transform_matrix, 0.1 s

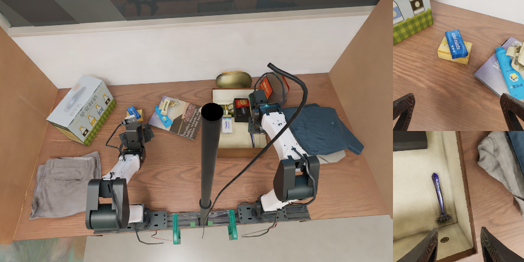R 327 -283 173, 22 -31 -93, -23 -94 26, 42. L 383 276 133, 79 22 -58, 31 -95 7, 89. Camera -104 18 1007, 47 -2 -88, -6 -100 -2
right matrix: 0.947 -0.233 0.221 0.327 -0.159 -0.938 -0.307 -0.283 0.279 0.256 -0.926 0.173; gripper: 0.042
left matrix: 0.532 0.311 0.788 0.383 0.233 -0.948 0.217 0.276 0.814 0.068 -0.577 0.133; gripper: 0.089

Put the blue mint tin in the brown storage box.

right matrix: 0.907 -0.316 0.278 0.307 -0.251 -0.936 -0.245 -0.308 0.337 0.153 -0.929 0.199; gripper: 0.070
left matrix: 0.562 0.412 0.717 0.419 0.304 -0.909 0.284 0.287 0.769 0.058 -0.636 0.134; gripper: 0.079
